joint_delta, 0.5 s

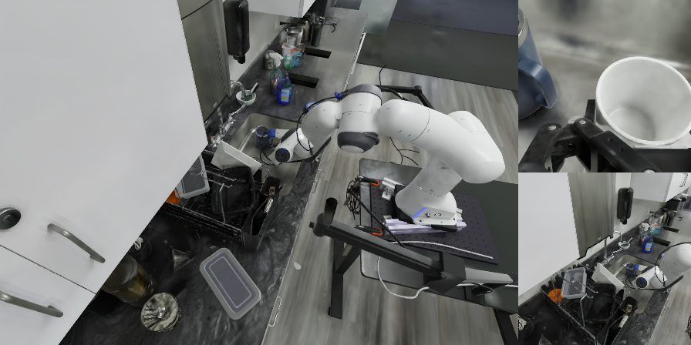R joints 6 72 -31 -92 -63 153 -41, 573 -362 64, 3 -81 -58, -99 -8 6, 79. Camera 479 675 1067, 15 -62 -77, -97 -24 0

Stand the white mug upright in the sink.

R502501499497496506510508
